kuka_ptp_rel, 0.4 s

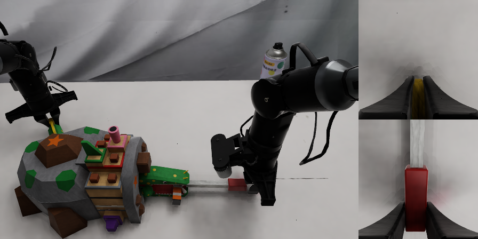R joints 26 110 -67 1 50 -62, 302 -144 28, -2 1 -100, 100 -4 -2, 20. L joints 4 139 -113 4 64 -29, 502 357 31, 10 9 -99, 55 -84 -2, 10. Camera 27 -15 471, 73 4 -68, 0 -100 -5

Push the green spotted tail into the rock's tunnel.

R: PTP_REL {A1 -1.48, A2 -0.77, A3 1.23, A4 0.06, A5 -0.44, A6 -1.56}
R: GRIP(8.1)
L: GRIP(0.0)
